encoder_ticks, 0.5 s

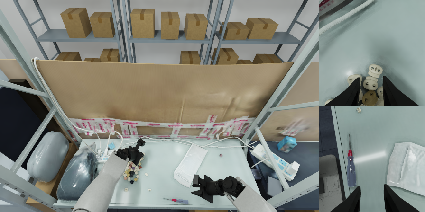R joints 3 -35 31 91 6 -16 46, 420 -118 93, 18 63 -75, 96 -26 1, 30. L joints 17 16 -24 -53 -3 20 30, 645 173 23, 48 -40 -78, -65 -76 -1, 28. Torso joints -62. Base. Camera 161 62 944, 71 -1 -71, 0 -100 1
2080,1648,2405,3089,2120,1871,2566,30,2241,2231,1781,1441,2013,2276,2388,28,-62,0,0,2048

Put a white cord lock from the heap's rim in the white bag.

2086,1640,2393,3101,2109,1861,2566,30,2241,2229,1781,1450,2013,2271,2388,29,-62,0,0,2048
